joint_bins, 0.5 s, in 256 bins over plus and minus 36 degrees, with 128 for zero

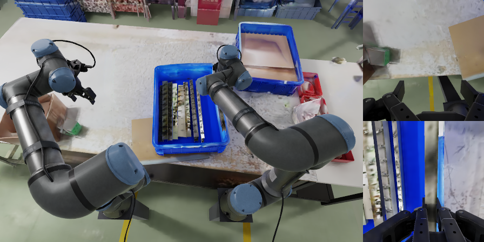R joints -68 -98 -101 -72 90 18, 537 -232 212, 0 0 -100, 5 -100 0, 13. L joints -54 -77 -100 -93 90 44, 398 430 346, 0 0 -100, -17 -99 0, 87. Camera -125 -50 1085, 50 2 -87, 2 -100 -1

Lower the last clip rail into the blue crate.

138 107 140 137 128 137 0 128 128 128 128 128 128 254
